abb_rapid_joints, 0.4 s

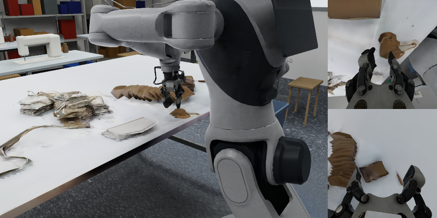R joints -79 -50 111 -125 -39 -4 79, 454 -349 191, 77 20 -61, 27 -96 2, 121. L joints -7 -73 16 -109 -3 17 -70, 260 5 30, -8 -3 -100, -95 -30 9, 33. Camera -472 891 451, 62 -70 -35, -75 -66 0
T_ROB_R: MoveAbsJ [-78.5,-50.2,110.6,-125.0,-38.6,-4.1,79.0], vmax, fine, tool0;
T_ROB_R: g_MoveTo 120.6;
T_ROB_L: MoveAbsJ [-7.0,-72.7,16.1,-108.5,-3.1,17.0,-70.4], vmax, fine, tool0;
T_ROB_L: g_MoveTo 33.4;

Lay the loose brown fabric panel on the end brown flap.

T_ROB_L: MoveAbsJ [-7.4,-73.6,18.0,-107.6,-3.7,16.7,-68.4], vmax, fine, tool0;
T_ROB_L: g_MoveTo 32.3;
